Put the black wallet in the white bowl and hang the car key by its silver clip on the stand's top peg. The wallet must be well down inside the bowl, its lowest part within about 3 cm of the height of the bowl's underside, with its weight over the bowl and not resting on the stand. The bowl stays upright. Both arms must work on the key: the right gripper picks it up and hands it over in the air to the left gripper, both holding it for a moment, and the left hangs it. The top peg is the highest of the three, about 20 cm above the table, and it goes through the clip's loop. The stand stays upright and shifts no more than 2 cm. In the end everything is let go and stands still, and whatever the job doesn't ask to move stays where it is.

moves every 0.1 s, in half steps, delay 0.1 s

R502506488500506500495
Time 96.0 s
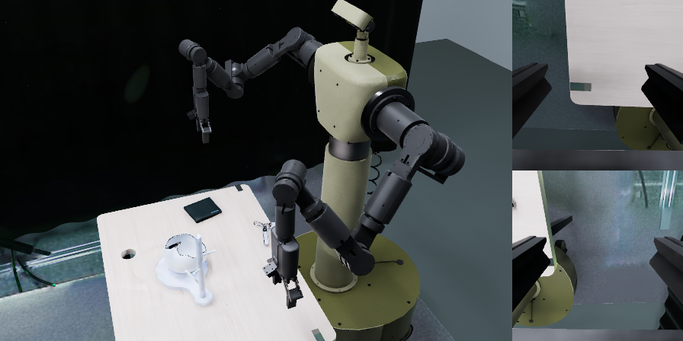C534 R444752675498600502467498594079e475715711 L517755477502600501462499592074e562719476

R507514481501514498495
R511526453501526498489
R515536431501538498491e508514456
R518544411501546498486e514516441
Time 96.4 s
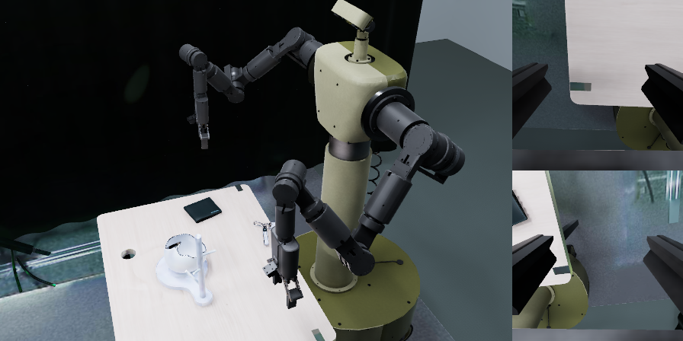C534 R446756664499600501486499599065e477718703 L517755477502600501462499592074e562719476

R521548399500552500492
R523552393500554500492
R523554393501554498500
R523552393501554498500
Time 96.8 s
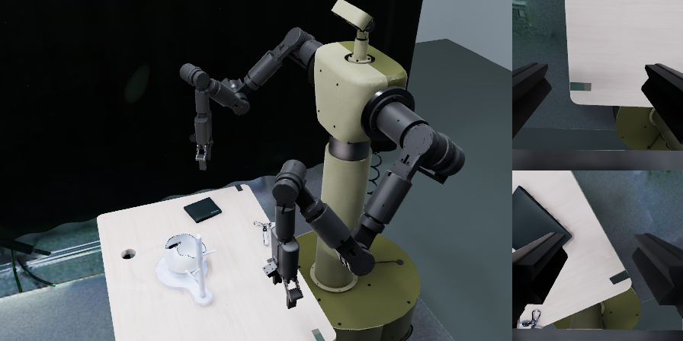C534 R450766641499600500527501596055e483722686 L517755477502600501462499592074e562719476

R523552393501554498500
R525552394501552498500
R524552396501552498500
R521554403500548500500
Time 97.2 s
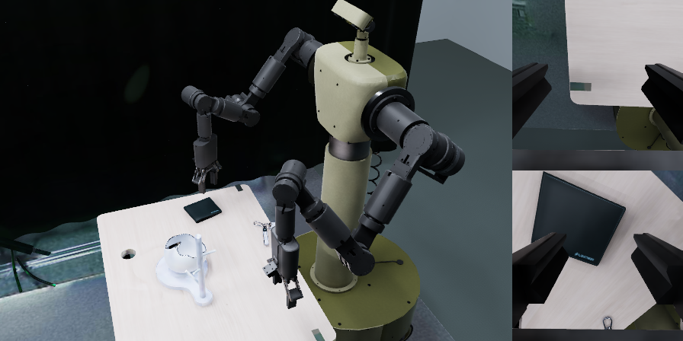C534 R454776617499600499564501577055e492722667 L517755477502600501462499592074e562719476

R521554410500544500500
R516550434501532498500e517482461
R512544456503520499500e501484479
R505532481503508499500
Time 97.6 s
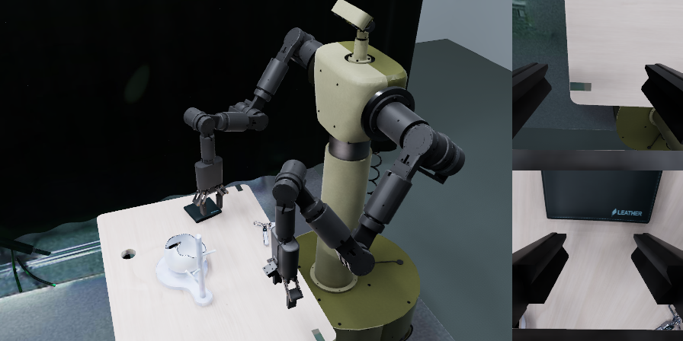C534 R457786601500600498582501557055e498720656 L517755477502600501462499592074e562719476

R504524495
R502516505
R502508507
R501504509
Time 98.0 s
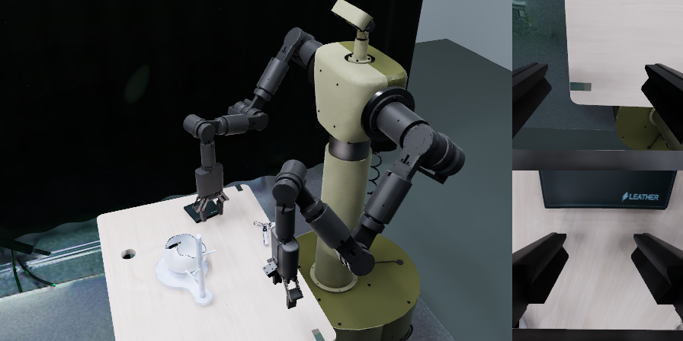C534 R457788599500600498582501558055e498719655 L517755477502600501462499592074e562719476

R501506509
R501506509
R501506509
R500506511
R500506511
R503506510
R503506510
R501506509
R501506509
R501504509
R501512509
R499520508
R495528513502502501500
R494534517
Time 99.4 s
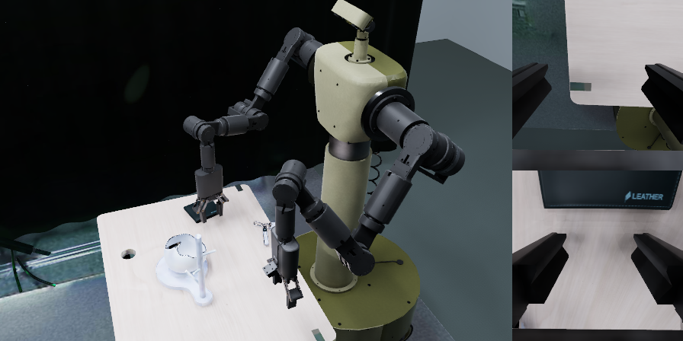C534 R457791599499600497582502557055e498719656 L517755477502600501462499592074e562719476

R488528527e481506527
R482518536e473504533
R474510548503498499500
R473506554503494499500
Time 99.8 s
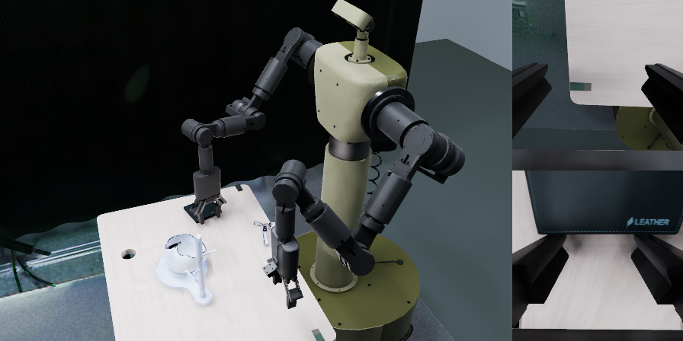C534 R452794605499600497581502558055e494721662 L517755477502600501462499592074e562719476

R472506558503494499500
R472506558
R470506557503496499500
R470506557504494500500
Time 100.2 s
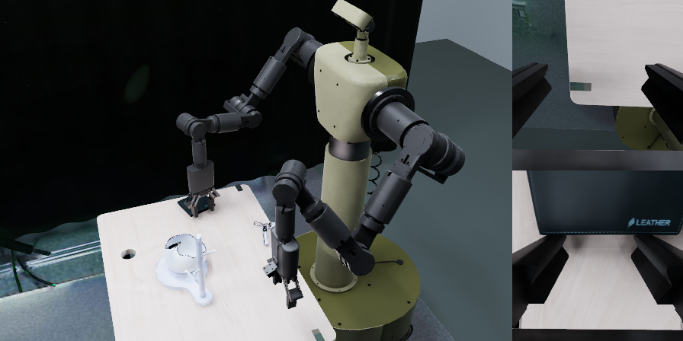C534 R446794614499600498579502561055e491722668 L517755477502600501462499592074e562719476

R473506550
R478506541503498499500
R487504529
R495504519
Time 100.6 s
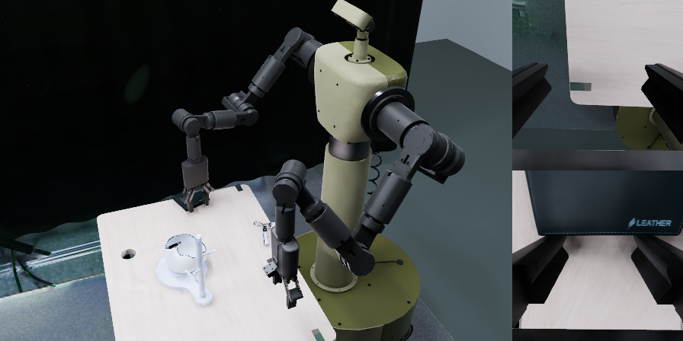C534 R442794621499600498578502563055e489723672 L517755477502600501462499592074e562719476

R502486511
R506468507
R493456514493498508500
R479452526484496515500
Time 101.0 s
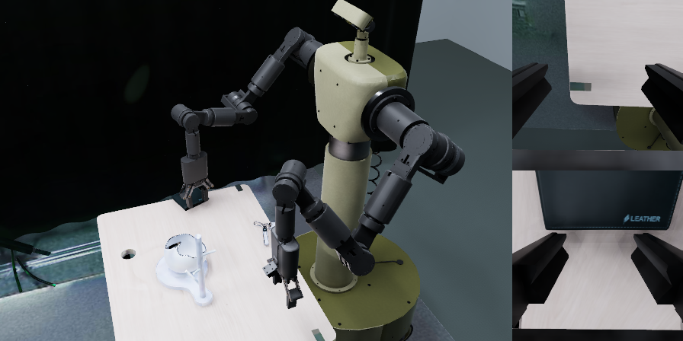C534 R441787620496600494577506564055e489725677 L517755477502600501462499592074e562719476

R459472553471494526500
R438486569461490535500
R443498590458490538495
R453502598455492541495
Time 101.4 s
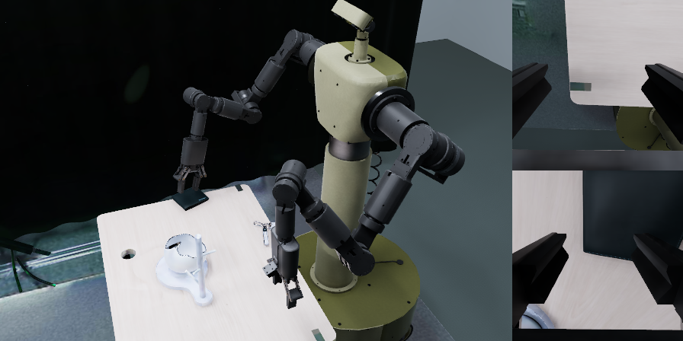C534 R427780634470587462564548560051e503736707 L517755477502600501462499592074e562719476

R476508609455492541500
R491510616456492539500
R506516603454492536500
R515522587452492536500
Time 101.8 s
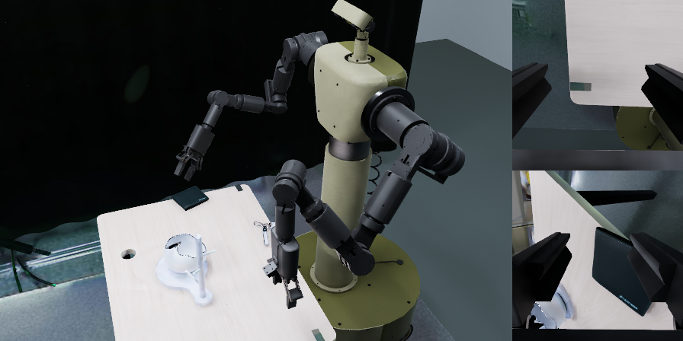C534 R424780654452556433537583542049e529743731 L517755477502600501462499592074e562719476

R532534546456494531500
R526530521470500518500e572520461
R537536505466498522500e549526433
R550544491458492531500
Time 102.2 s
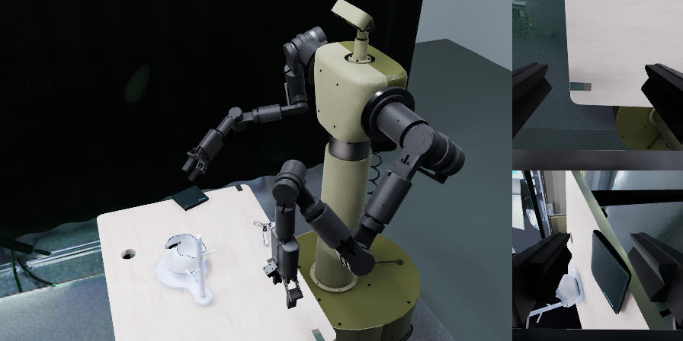C534 R429784658446532422519595525049e542745729 L517755477502600501462499592074e562719476

R560548482452492531500
R543530482463494525500
R526516488475496514500
R510508495489498507500
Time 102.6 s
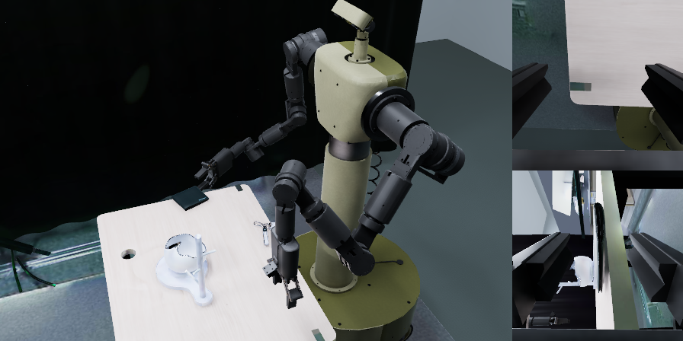C534 R438792655447500415500600501049e539749716 L517755477502600501462499592074e562719476

R505504498
R504502500
R506504502
R506504502
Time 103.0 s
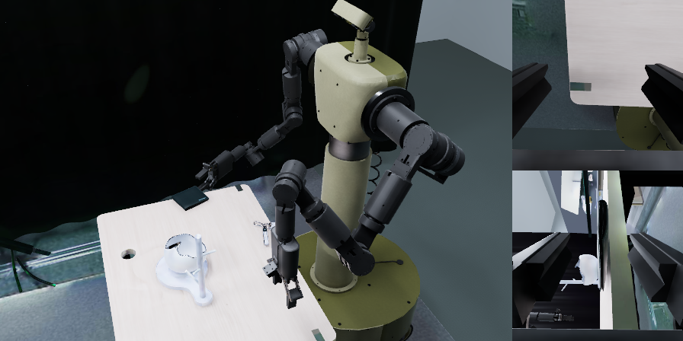C534 R438792655447499415499600499049e536749714 L517755477502600501462499592074e562719476

R506504502
R506506502
R504506501
R504504501
R504504501
R506504502
R506504502
R504504501
R501504496
R501506492
R497506480501498498491
R492506471501498498491
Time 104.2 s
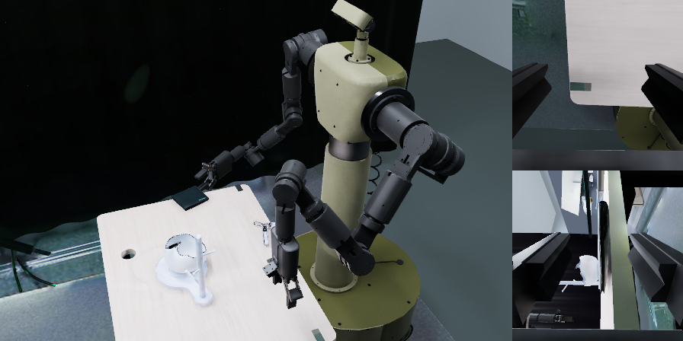C534 R437792653447499415499600499047e535749713 L517755477502600501462499592074e562719476

R489506468502498501487
R489506468502500501495
R494506476501500498494
R499506485
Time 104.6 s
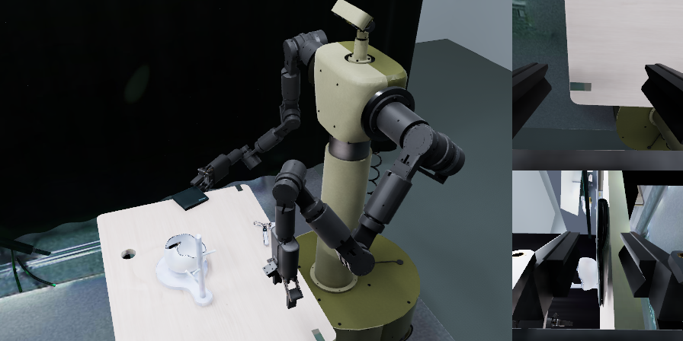C534 R434792646446499416500600499033e533749710 L517755477502600501462499592074e562719476

R502504494500498500466
R504504500500498500467
R504504501501498498480
R504504501501498498492
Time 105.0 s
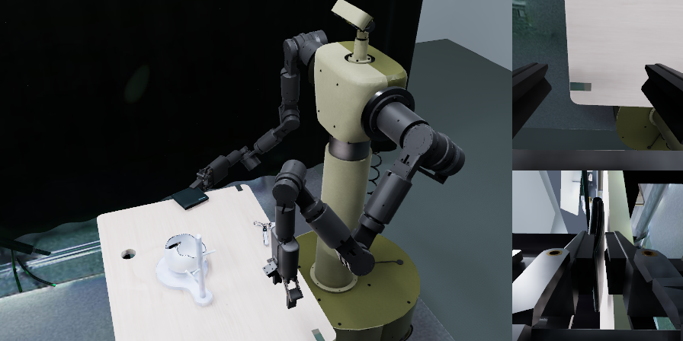C534 R434793645447499415500600499008e533749709 L517755477502600501462499592074e562719476

R506506502502500501492
R506506502502500501491
R506504502
R504504501
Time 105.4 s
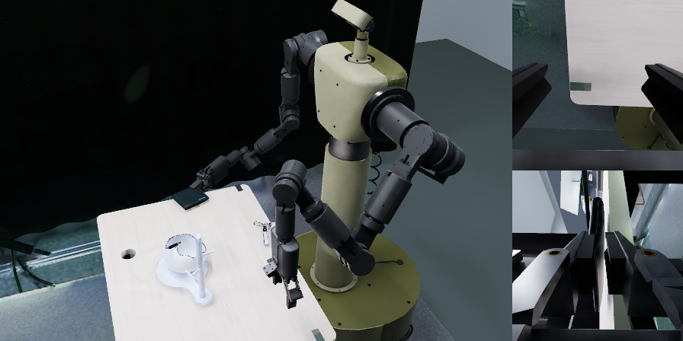C534 R434792645447499415499600499008e533749709 L517755477502600501462499592074e562719476

R506506502
R506504502
R504504501
R506506502
R506504502
R504504500
R504506501
R506506502
R506504502
R506504502
R504504501
R506496502501498496491
R507484503
R508464501502502494491
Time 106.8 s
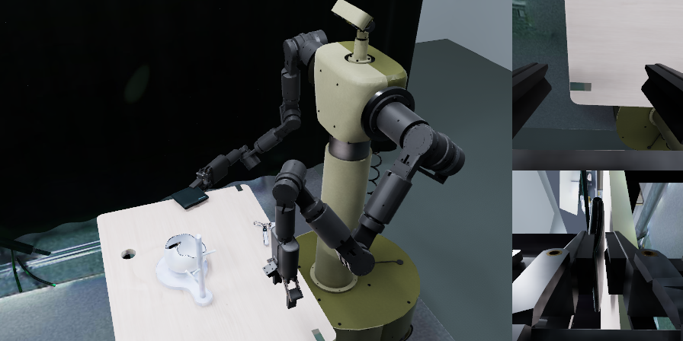C534 R434790645447499415500600499008e537749710 L517755477502600501462499592074e562719476

R509446499504504491491
R507442481505504491491
R501442462507504492491
R492448431505504491491
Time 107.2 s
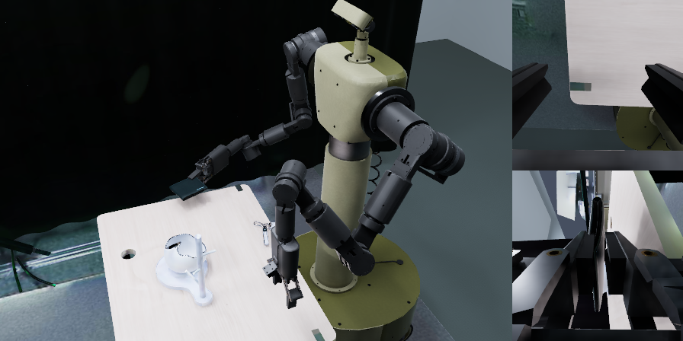C534 R433776642444505417507600501008e546749711 L517755477502600501462499592074e562719476

R486458407505504491491
R481460392505502491491
R477462385505502491491
R478464383505504491491e479502437
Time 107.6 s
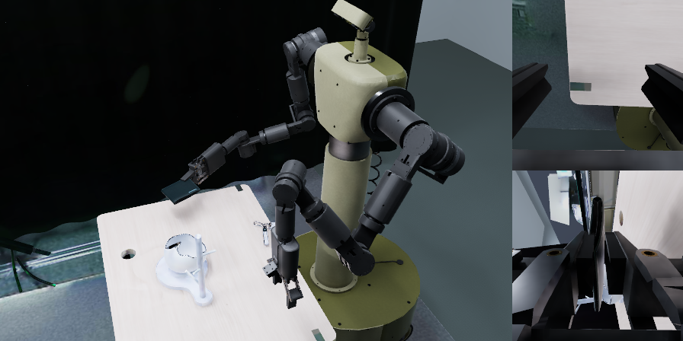C534 R429767620442511419515599503008e547749704 L517755477502600501462499592074e562719476

R482462384505504491491e478500428
R490460383507506488491
R497460382509506486491
R506460382511506487492
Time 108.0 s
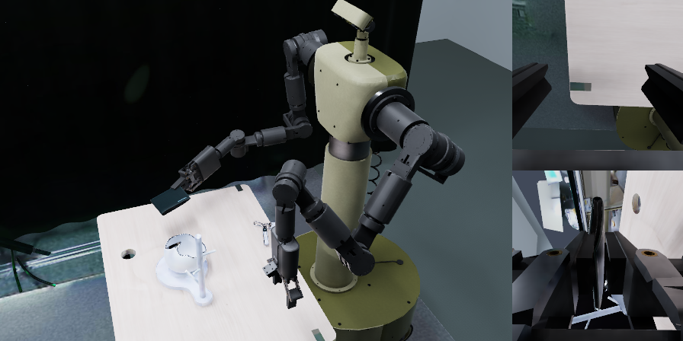C534 R425757595439520423526597505008e544747685 L517755477502600501462499592074e562719476

R510458382511508483492
R518458385510510478492
R522454389511512476491e498442386
R541450407511514470491e464466448
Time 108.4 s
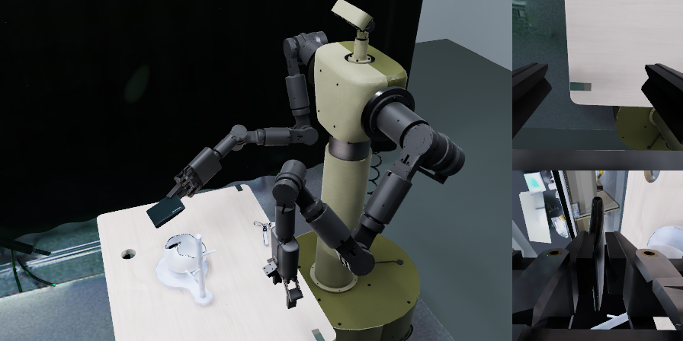C534 R430746568438537431546589507008e541736658 L517755477502600501462499592074e562719476

R556446429518514468492
R571448454523520462492
R576450473525522456492e358440462
R568468483524524453492e345412459
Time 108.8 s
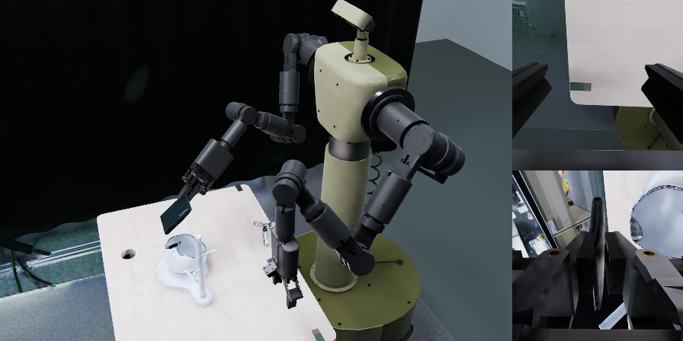C534 R446735557447565445574567507008e523723648 L517755477502600501462499592074e562719476

R557482485524524453491
R543496488522522457491
R536502490519520460491e410380473
R520506497514512473491e439412486
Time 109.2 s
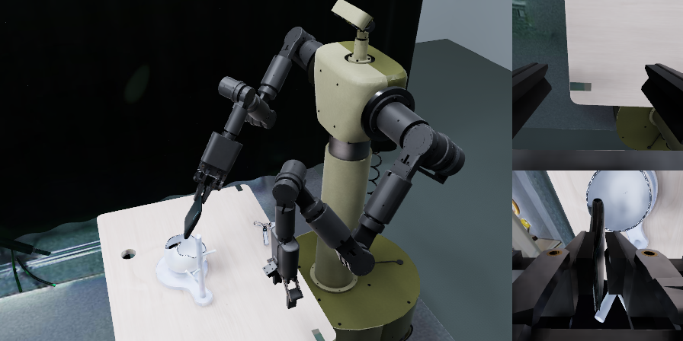C534 R457734553464585462592540502008e502705641 L517755477502600501462499592074e562719476

R508504501510508485491
R503508503505506491491
R499504504
R497506507
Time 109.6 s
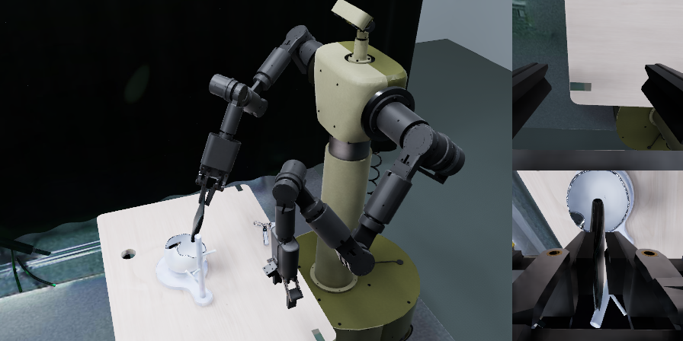C534 R457734553468588466594535501008e497697640 L517755477502600501462499592074e562719476

R497508507
R497510507
R497508507
R497508507
R497508507
R495508507
R496504505
R499502504
R499502502
R499504502
R499504504
R499502504
hold
R499504502
R499504502
R499502502
R499502504
R496512505
R492520504
R485538505
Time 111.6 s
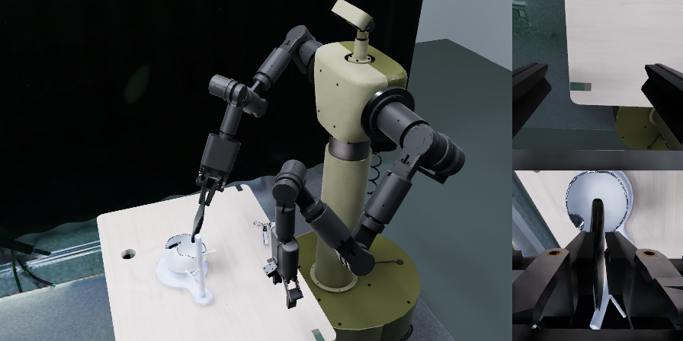C534 R457736553468588466594534501008e497698641 L517755477502600501462499592074e562719476

R479554505e483518523
R476566506e482520525
R473568505
R475566504
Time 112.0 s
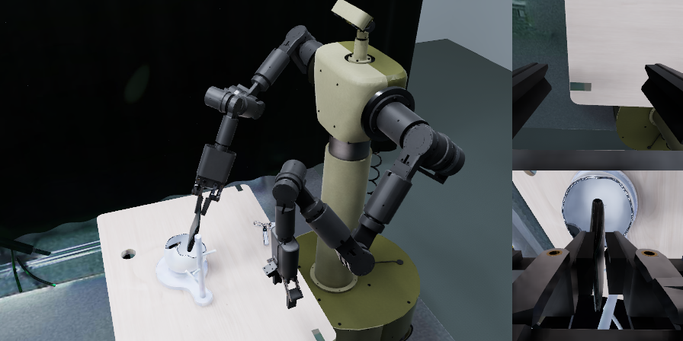C534 R452748553468588466594535501008e495702644 L517755477502600501462499592074e562719476

R478564502
R483554504
R486540503
R490526505
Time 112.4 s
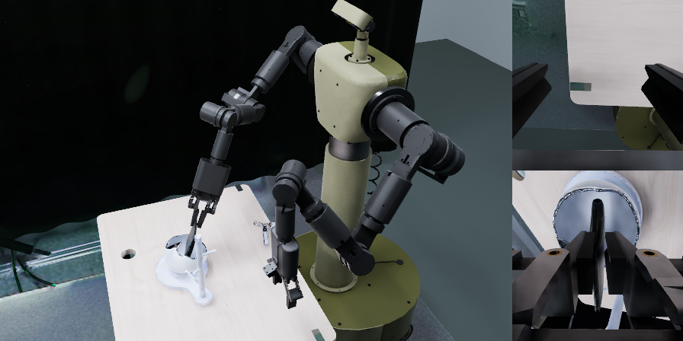C534 R449759553468588466594534501008e495705646 L517755477502600501462499592074e562719476

R494518504
R497510503502500501519e491496507
R497506503502500501519e489494507
R497502503500500500517
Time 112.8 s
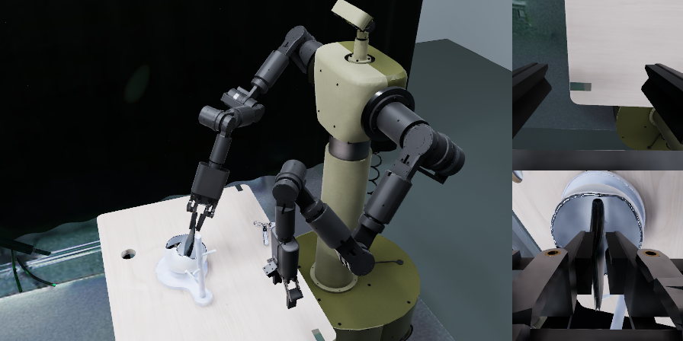C534 R448761553468588466594535501023e495705647 L517755477502600501462499592074e562719476

R499502504500500500505
R499504504
R499504502
R499504504
